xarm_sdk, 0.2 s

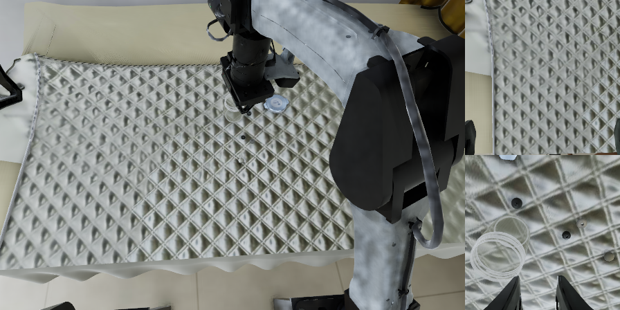R 400 -60 93, 4 2 -100, -95 -32 -5, 26. L 276 278 293, 45 -1 -89, -1 -100 1, 98. Camera 57 -6 556, 44 -5 -90, -6 -100 3
right.set_servo_cartesian([400.1, -59.9, 93.5, -177.2, 0.6, -71.5])
right.set_gripper_position(224)
left.set_servo_cartesian([276.4, 278.1, 293.4, 179.2, -26.6, -0.1])
left.set_gripper_position(850)

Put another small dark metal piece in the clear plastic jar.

right.set_servo_cartesian([376.6, -64.6, 66.5, -180.5, 0.3, -76.0])
right.set_gripper_position(227)
left.set_servo_cartesian([276.4, 278.0, 293.4, 179.2, -26.6, -0.1])
